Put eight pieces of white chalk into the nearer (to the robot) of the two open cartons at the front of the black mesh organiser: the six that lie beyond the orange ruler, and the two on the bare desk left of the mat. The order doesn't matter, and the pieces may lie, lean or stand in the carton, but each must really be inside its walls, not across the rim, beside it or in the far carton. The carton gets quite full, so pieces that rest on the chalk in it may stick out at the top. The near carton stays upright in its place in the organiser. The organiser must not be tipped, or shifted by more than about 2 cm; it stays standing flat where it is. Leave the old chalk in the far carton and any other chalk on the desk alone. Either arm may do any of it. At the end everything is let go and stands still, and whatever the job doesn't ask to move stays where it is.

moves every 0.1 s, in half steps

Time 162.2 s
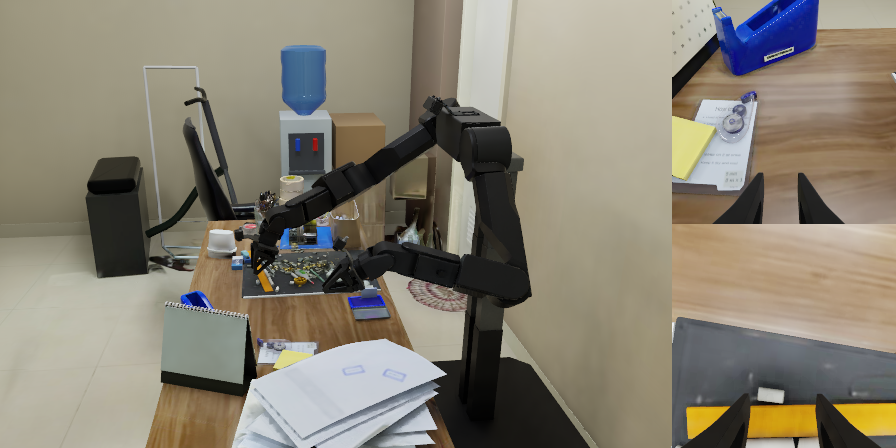C520 R436693676461591490471498596039e508629733 L492671602414550495494499600020e608659585

R508502483
R508502485
R507502487
R505502494
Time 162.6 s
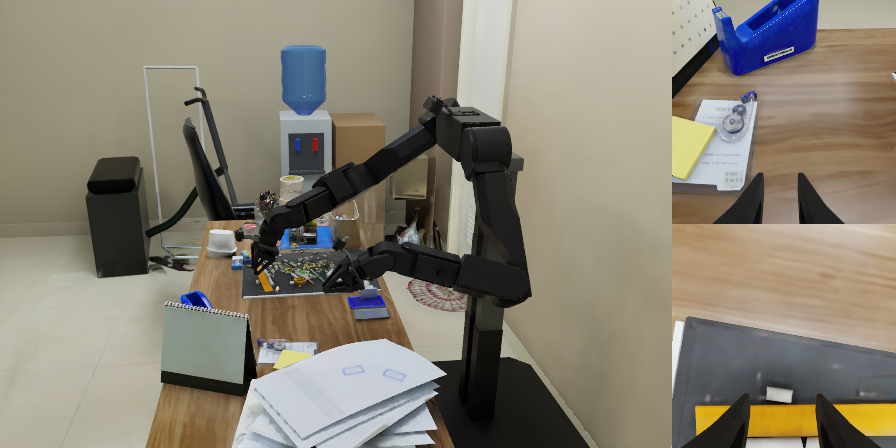C520 R436693675461591489471499596039e508629732 L492671602414550495494499600020e608659585

R504502496
R504504496
R502504498
R502502498
hold
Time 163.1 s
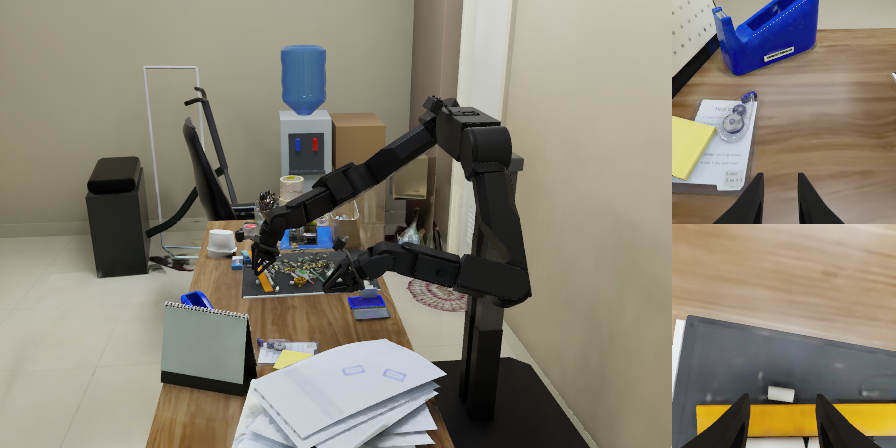C520 R437693674461591489471499596039e508630732 L492671602414550495494499600020e608659585

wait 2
R502520498
R502538496
R506550501
R503550508
